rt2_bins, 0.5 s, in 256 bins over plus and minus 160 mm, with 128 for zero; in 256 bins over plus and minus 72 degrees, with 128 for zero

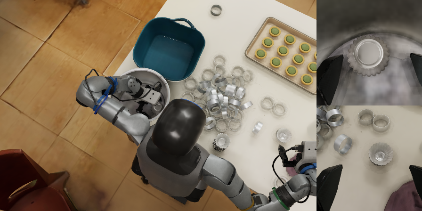R 220 -343 119, 67 41 -62, 47 -88 -7, 82. L 153 156 17, -1 -64 -77, -100 1 1, 80. Camera -187 -41 1183, 29 15 -94, 47 -88 0

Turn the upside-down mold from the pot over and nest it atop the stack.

0 128 128 128 128 128 128 0 128 128 128 128 128 128 2
